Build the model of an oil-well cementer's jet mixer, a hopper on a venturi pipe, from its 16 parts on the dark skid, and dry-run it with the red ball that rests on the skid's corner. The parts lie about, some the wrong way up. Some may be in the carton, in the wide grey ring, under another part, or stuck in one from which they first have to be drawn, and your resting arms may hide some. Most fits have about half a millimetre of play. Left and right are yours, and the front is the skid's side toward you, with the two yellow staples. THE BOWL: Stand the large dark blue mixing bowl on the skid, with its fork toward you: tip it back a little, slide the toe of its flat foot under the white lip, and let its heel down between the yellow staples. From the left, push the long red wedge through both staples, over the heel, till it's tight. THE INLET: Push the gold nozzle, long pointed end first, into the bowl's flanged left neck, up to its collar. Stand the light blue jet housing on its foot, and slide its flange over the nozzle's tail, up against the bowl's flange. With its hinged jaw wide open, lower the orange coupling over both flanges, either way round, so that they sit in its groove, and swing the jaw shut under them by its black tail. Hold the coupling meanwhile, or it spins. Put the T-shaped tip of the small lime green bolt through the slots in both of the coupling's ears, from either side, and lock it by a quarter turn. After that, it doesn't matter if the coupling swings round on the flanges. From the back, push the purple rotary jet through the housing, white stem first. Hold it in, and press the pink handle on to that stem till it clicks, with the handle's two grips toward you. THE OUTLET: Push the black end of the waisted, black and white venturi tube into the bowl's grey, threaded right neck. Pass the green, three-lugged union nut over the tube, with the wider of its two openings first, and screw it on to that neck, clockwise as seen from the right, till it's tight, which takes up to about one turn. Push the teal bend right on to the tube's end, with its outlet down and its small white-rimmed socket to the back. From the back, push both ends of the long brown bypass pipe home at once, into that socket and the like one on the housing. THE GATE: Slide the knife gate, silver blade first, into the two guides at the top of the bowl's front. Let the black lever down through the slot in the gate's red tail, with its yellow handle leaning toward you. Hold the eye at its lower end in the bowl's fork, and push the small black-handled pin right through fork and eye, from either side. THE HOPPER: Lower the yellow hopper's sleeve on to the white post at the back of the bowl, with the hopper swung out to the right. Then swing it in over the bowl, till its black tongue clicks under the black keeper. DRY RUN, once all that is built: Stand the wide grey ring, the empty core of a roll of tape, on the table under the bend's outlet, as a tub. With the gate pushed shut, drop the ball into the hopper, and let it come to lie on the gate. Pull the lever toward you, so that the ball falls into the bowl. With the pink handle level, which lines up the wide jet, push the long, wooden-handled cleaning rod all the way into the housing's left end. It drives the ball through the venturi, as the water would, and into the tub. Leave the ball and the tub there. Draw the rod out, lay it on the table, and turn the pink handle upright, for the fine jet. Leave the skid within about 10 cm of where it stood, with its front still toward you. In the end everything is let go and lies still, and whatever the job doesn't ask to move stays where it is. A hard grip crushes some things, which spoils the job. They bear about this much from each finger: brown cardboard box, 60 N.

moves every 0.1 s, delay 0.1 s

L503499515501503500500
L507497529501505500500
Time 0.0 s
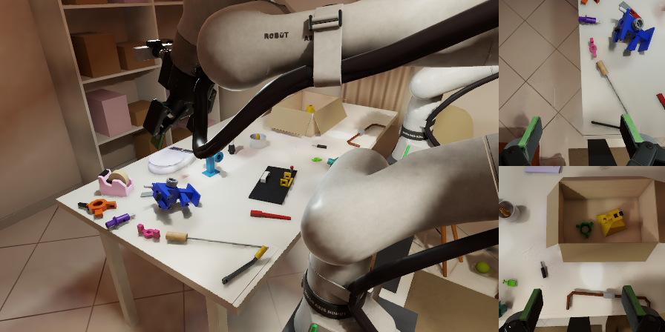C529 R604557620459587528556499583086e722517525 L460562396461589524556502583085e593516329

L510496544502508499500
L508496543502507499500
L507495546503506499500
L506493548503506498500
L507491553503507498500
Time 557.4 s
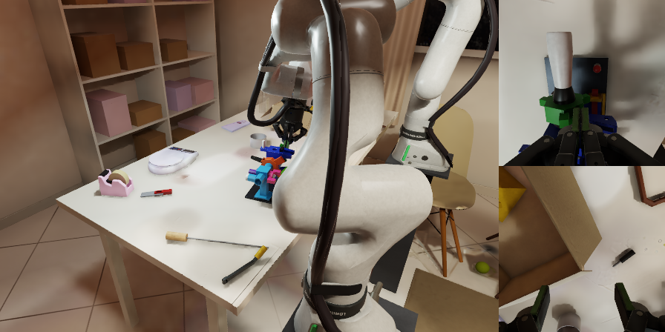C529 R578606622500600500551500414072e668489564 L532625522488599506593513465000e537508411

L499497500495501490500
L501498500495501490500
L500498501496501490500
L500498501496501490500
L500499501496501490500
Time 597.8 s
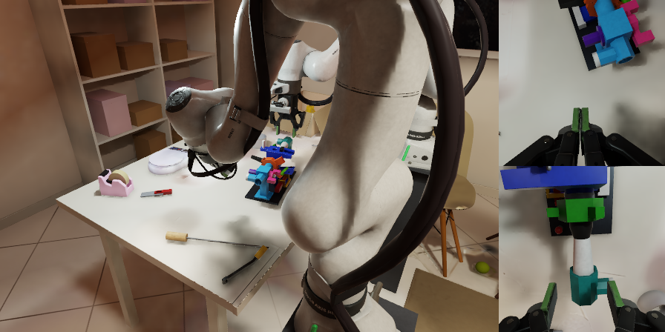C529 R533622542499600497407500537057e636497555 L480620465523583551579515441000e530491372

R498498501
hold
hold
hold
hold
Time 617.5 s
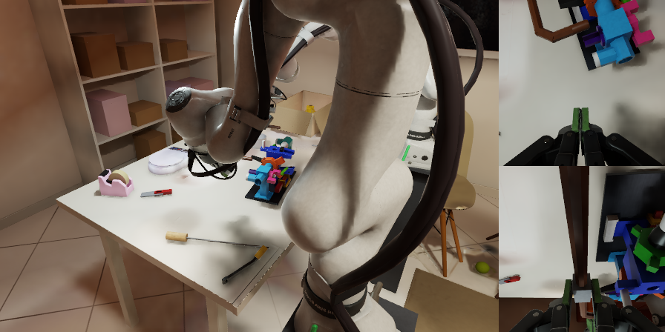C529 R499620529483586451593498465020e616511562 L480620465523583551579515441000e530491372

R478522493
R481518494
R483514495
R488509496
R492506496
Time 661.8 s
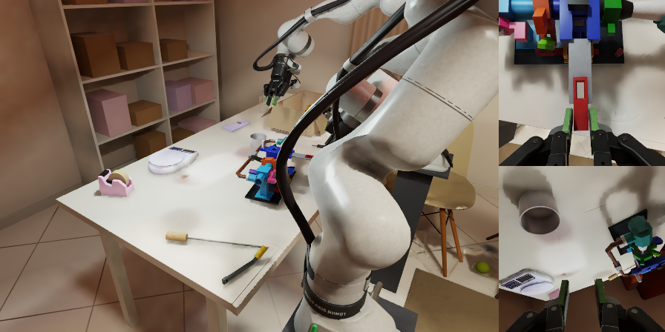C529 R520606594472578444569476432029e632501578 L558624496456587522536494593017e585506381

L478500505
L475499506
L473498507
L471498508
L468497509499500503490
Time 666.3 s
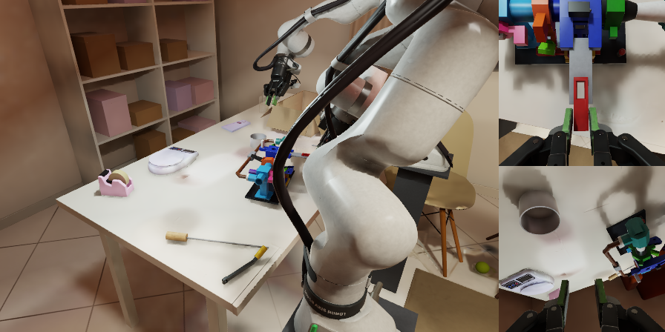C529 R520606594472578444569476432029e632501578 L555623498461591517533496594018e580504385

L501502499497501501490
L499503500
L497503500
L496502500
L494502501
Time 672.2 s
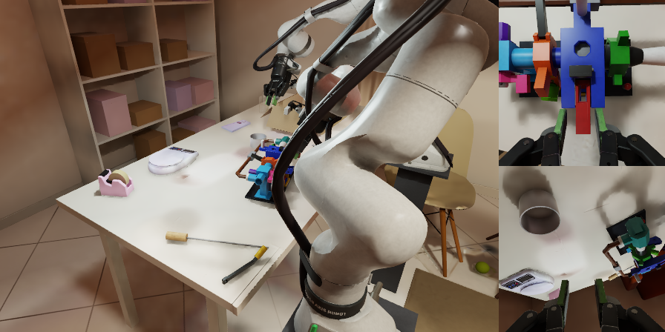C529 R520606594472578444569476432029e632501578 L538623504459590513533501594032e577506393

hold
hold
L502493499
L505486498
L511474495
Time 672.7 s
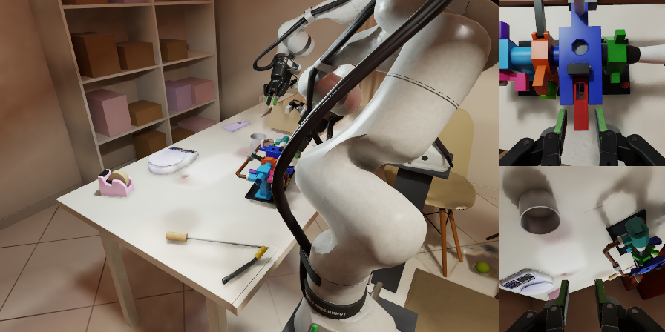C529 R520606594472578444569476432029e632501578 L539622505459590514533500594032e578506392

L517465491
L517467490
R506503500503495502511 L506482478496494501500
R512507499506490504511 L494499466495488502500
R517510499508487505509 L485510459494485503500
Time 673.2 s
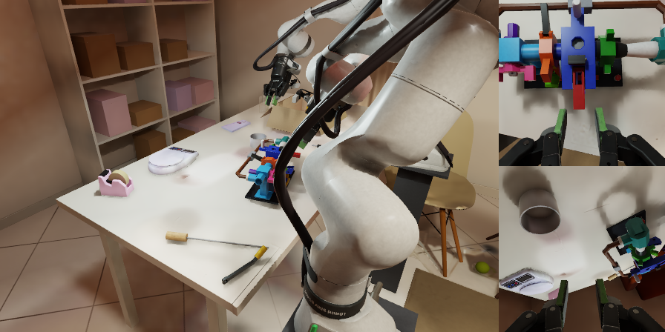C529 R520606594472578444571477433035e632501578 L544613502459590514532501595032e578504386

R523513499510486505500 L482516454494483505500
R526514499512485506500 L480518451494482506500
R527512499512485506500 L480518453494483507500
R529510497513485506500 L479518453494483508500
R530509497513484507500 L478518453495482509500
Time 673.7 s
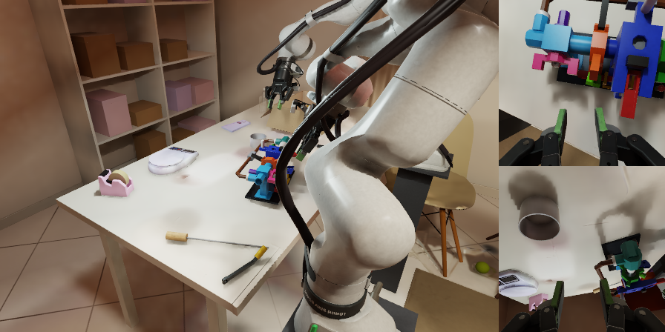C529 R525611594476581446583488445041e633501578 L539618487454589498513509599032e580504384

R529508497513484507500 L479517455495482509500
R530508497513484507500 L479517454495482510500
R530509497513484507500 L480517453495482510500
R530509497512484506500 L481517454496483510500
R530509496512483506500 L482518454496483511500
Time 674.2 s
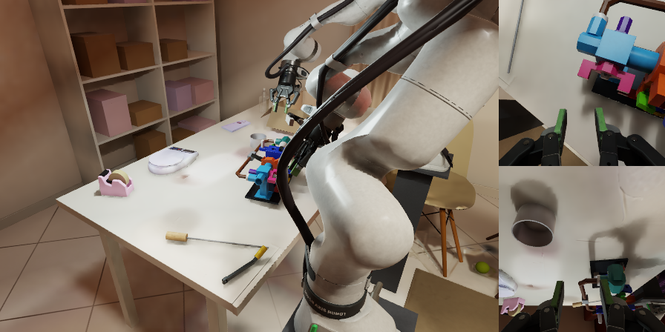C529 R532615593479585452592501461041e636499576 L532624472449584482492516598032e584506383

R530509496512483506500 L482519453496483511500
R528508496512483506500 L482519454496483512500
R529508496512483506500 L482520453496483513500
R529508496512482506500 L482520452496483514500
R529508496512483505500 L482519454496484513500
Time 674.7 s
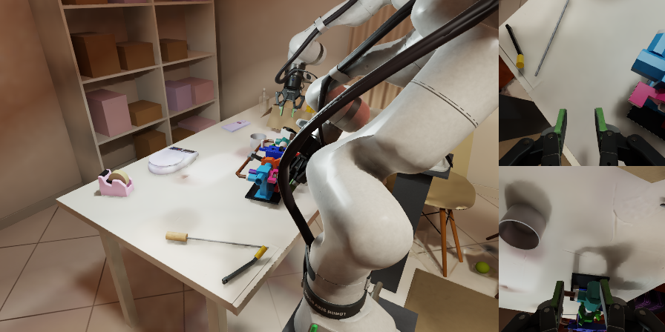C529 R539620593482589458598511481041e639497574 L526630457444576467471519594032e590510384

R529508496512482505500 L481520454496485514500
R529508496512482505500 L480520454496485515500e522525508
R528508496512482505500 L480520455496485515500
R528508497512482505500 L479519454496485516500
R529508497512481505500 L478519453496485517500
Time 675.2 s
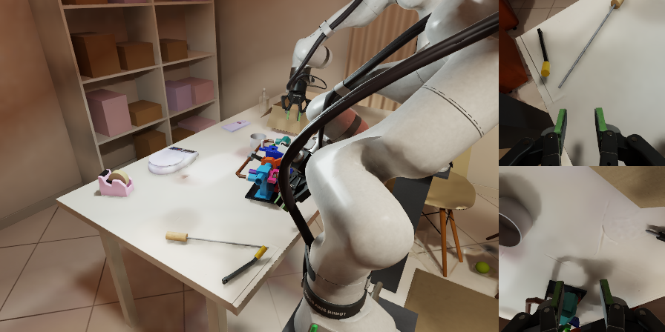C529 R546624592485592464599517503041e642495572 L520637441441566454453518587032e597517385

R528507497511481504500 L479518454497486516500
R528507497511481504500 L480519453497486517500
R528507497511481504500 L480519452496486517500
R527507497511481504500 L481518454496487517500
R530508496511478504500 L486512467497490513500
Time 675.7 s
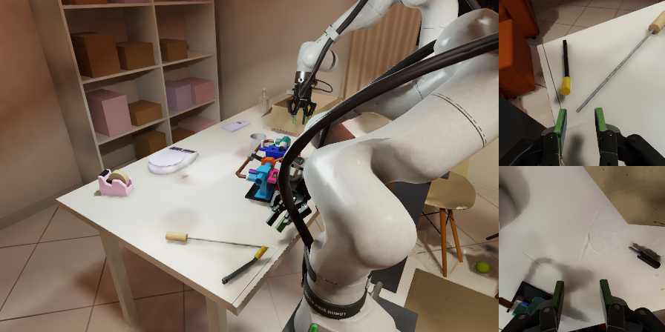C529 R553629591489595471595519525041e645494570 L514643426438554443438511578032e603526388

R532510496512476504500 L490507479498493509500
R535511496513473504500 L495503488499496505500
R536512496513472503500 L499502491499496503500
R536512495513472503500 L501502492499497502500
R536511495512471503500 L501502492499497502500
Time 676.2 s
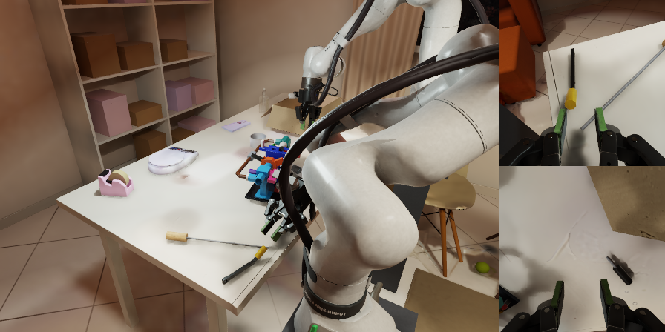C529 R563634591494598479583516554041e647493569 L511645421437549439434508574032e606532389

R535511495512471502500 L501502493499497502500
R535511495512471502500 L501501496
R533510496511472502500
R530508496509475502500
R526505496508478502500 L501498502
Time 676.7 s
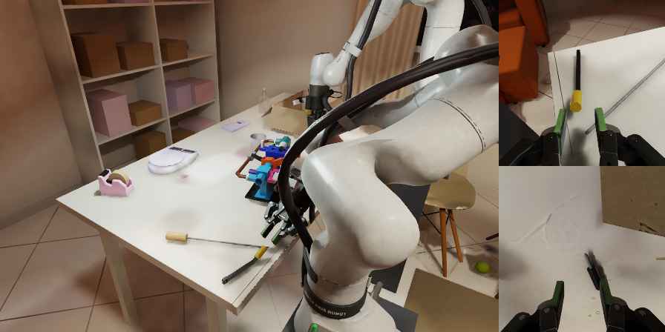C529 R573641590499599490561509579041e649492567 L511646419438547437431507572032e605532390

R518501497506484502500 L501498501
R515500497506486502500
R513499497505488502500
R513499497505488502500
R513500497505488502500
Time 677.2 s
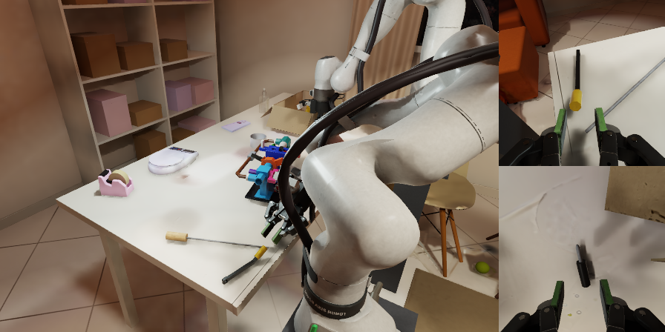C529 R579643589501600495547504588041e650492567 L511646419438547437431507572032e605532391

R513500497505488502500
R513500496505488502500
R511498496504490502500
R508496497503493503500
R506495498502495503500
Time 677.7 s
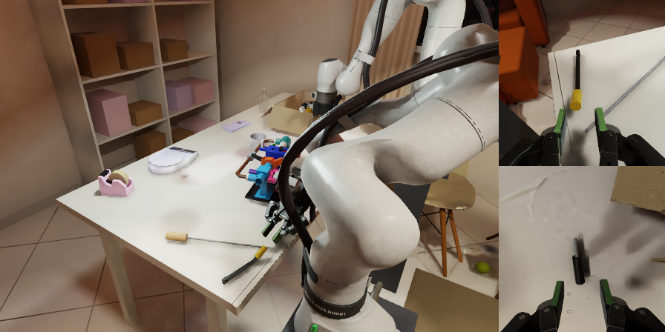C529 R582645589503600498538501592041e651492567 L511646419438547437431507572032e605532391

R505494498502495503500
R504494498502496503500
R504495498502496502500
R504495498502497502500
R504496499
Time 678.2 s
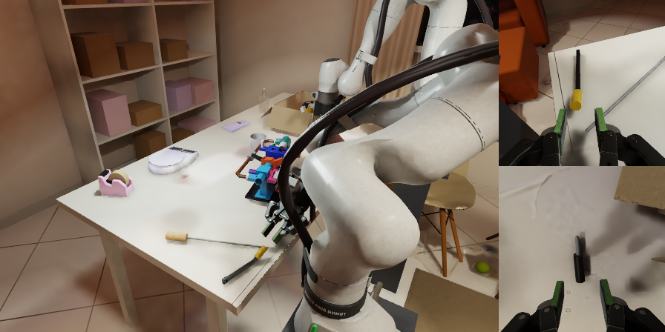C529 R582645588501600499535500594041e652492566 L511646419438547437431507572032e605532391

R502498501
R501499502
R500501503
R499501502
R499502501
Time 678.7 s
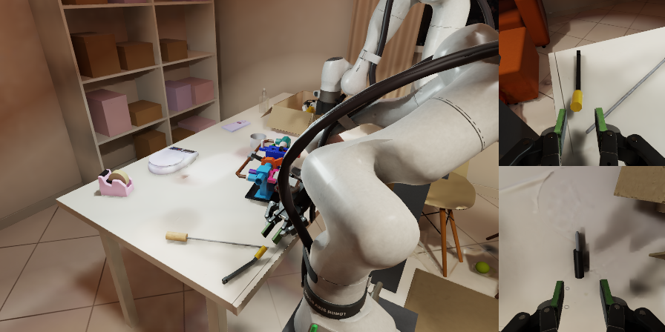C529 R583644588500600500534500594041e654491565 L511646419438547437431507572032e605532391

R499502500
R499502499
R499502500
R499502500
R499502500
R499502500
R499502500
R499501500
R498501500
R498500500
R498500500
hold
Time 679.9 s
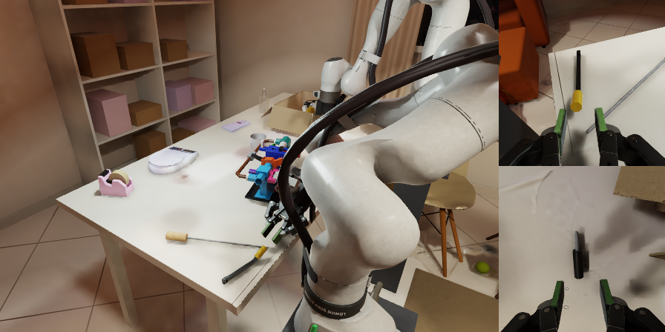C529 R583644589500600500534500594041e654491566 L511646419438547437431507572032e605532391

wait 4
R499507498 L497504494
R499515497 L494507488500502500500
R499518497 L492509485
R500519497500499500500 L492511484
R499518498 L493511486
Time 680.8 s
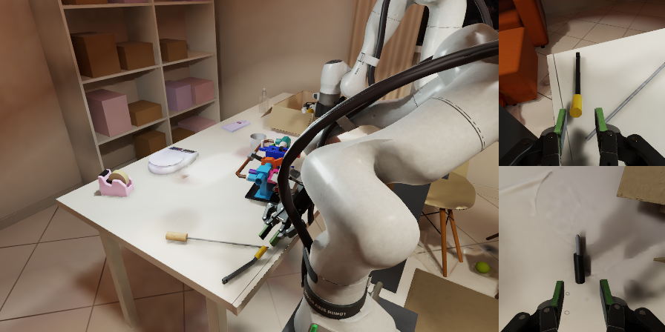C529 R583647588500600500534500594041e650492567 L509646417438547437432507573032e605532391

R499516498 L494511488
R498515499 L494511489
R498514499 L494511490
R499510500 L496510492
R499509500 L495510493
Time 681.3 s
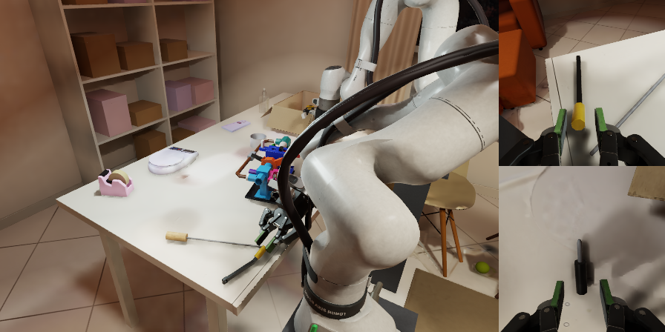C529 R583653588500600500534500594041e644494569 L506648413436546438433507574032e605532391

R499509501 L495511493
R499508501 L495511493
R500506501 L495511492
R500504501 L495511492
L495511493
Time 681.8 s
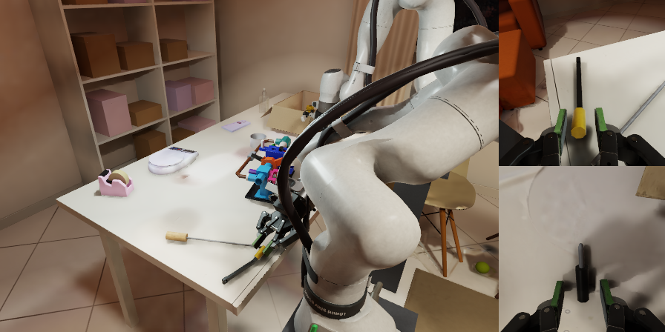C529 R583656587500600500533500594041e641495570 L504649411436546438433507574032e605532392

L496510494
L498509496
L499508497
L499508498
L499507498
L499507498
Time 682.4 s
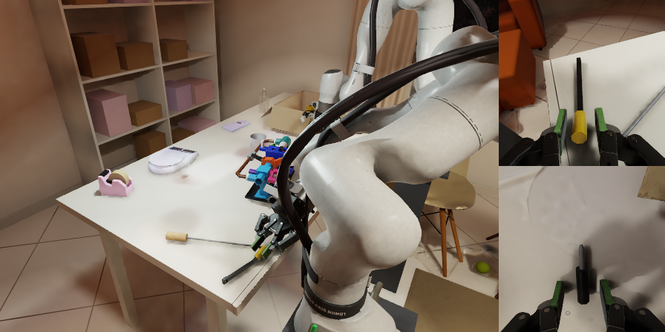C529 R583656587500600500533500594041e640496570 L504650410437547438433507574032e605533392

L498506498
L497504499
L497502500
L498500501
L499499502
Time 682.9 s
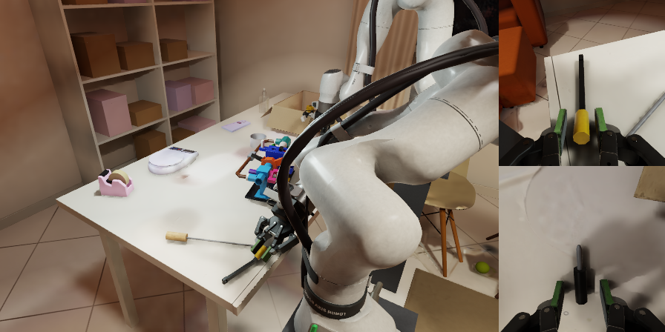C529 R583656588500600500533500594041e640496571 L504652409437547438432506573032e605534393

L500499503
L501499503
L501499503
L501499502
hold
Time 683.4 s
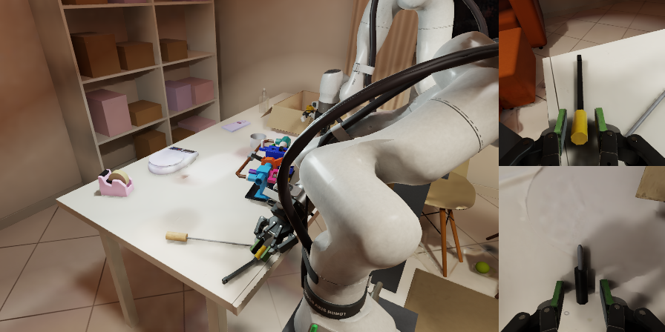C529 R583656588500600500533500594041e640496570 L503652409437547438433507574032e606535393

hold
hold
hold
R500499500500500500460 L500499499500499500468
R500499500500500500460 L500499499500499500468
R500499500500500500462 L500499499500499500471
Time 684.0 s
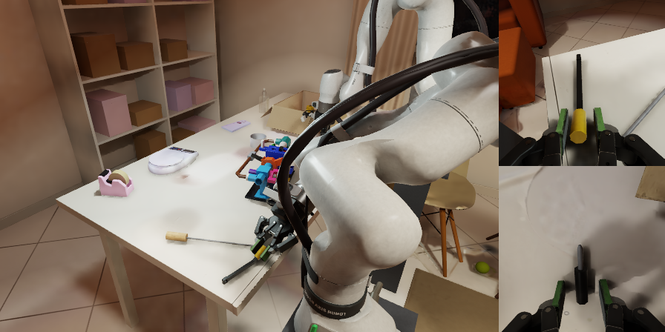C529 R583656588500600500533500594034e640496570 L503652410437547438433507574024e606535393

R500499500500500500471 L501499499499500500481
R500499500500500500480 L501499499499500500483
R500499500500500500487 L501499499499500500483
R500499500500500500487 L501500499500500500483
R500499500500500500487
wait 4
R500494500 L501495500
R500489500 L501489500
R500474500 L501475500
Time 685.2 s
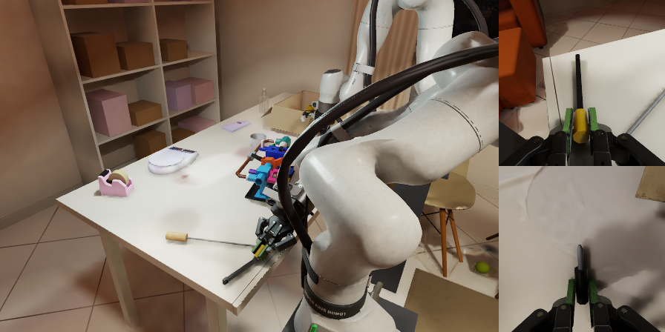C529 R583656588500600500533500594014e640496570 L503652409437547438433507573017e606535393

R502461499 L501462499
R503465499 L501467498
R504474498 L502478495
R506486496 L501490493
R508495495 L499495493
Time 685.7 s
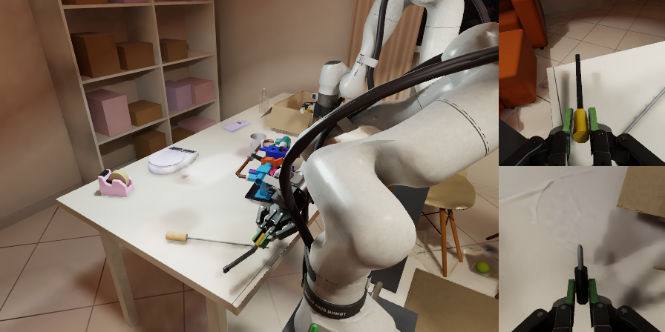C529 R581647589498600502534499594014e649492567 L504643411438547438432506573017e606531387

R508498494 L498496495
R506499495 L498496496
R504498496 L499497497
R502498498 L500499498
R501498500
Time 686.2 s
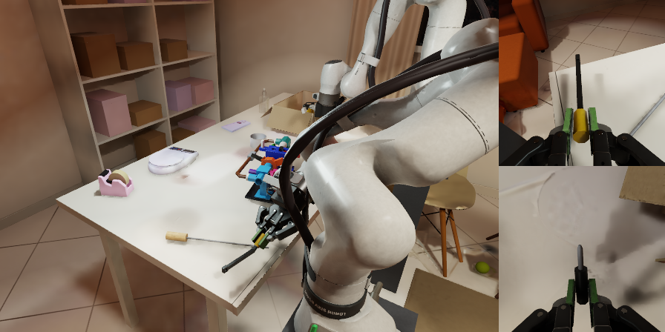C529 R582646588500600501534500594014e651492566 L503642409437546437432508573017e605529386

hold
L500501502
L499501502
L499500502
hold
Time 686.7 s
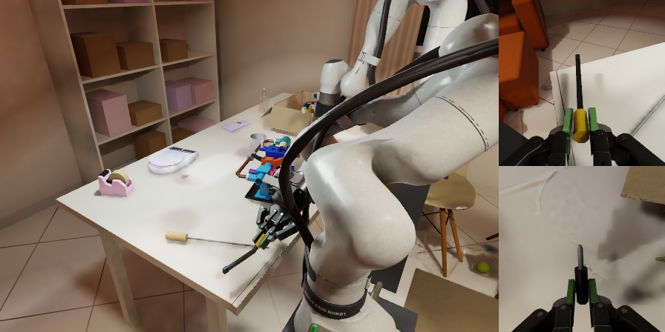C529 R583646587500600500533500594014e652492566 L504642409438547438433508573017e604528386

hold
hold
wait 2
R494500491503494505490 L499491506495506496490
R487500482505487509490 L499483512491511492490
R482499475508482513490 L500476516488516487490
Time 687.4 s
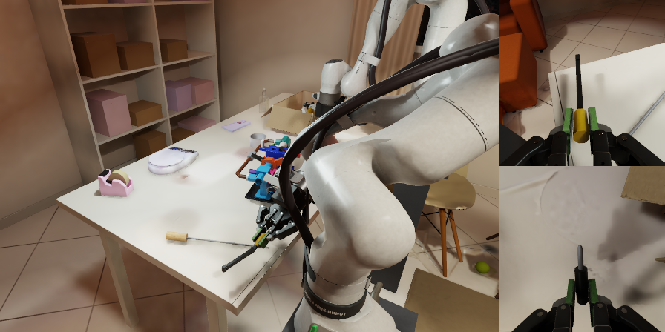C529 R582646587498600501531499595014e652492566 L503641410436546439435508575017e604527385

R480499470509480515490 L503473517486518483490
R480498467509480516490 L505473516485518481490
R479499465508480516490 L506474514484518481490
R478499465509480517490 L506475513484518481490
R475501465510478518490e472509508 L506474513483518481490
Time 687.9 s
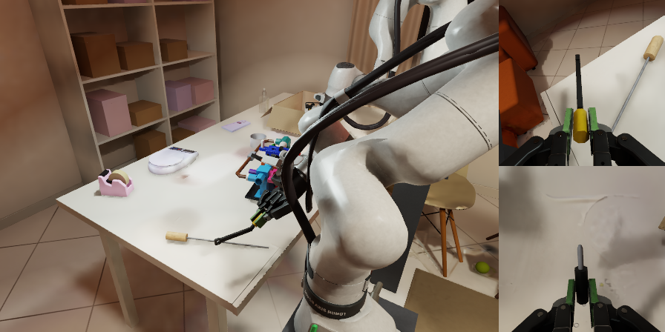C529 R576644579484598510510491599014e652492566 L502631418430548447454526585017e601520379

R471502462511476518490e469509502 L506474513483518481490
R468504457513473519490e467509496 L506474514483518481490e467465480
R466505454515470520490e468509491 L506473514483518481490e468468479
R464506454518469521490e470508486 L506473514482518481490
R460505455520469521490e473508482 L507473514482518481490
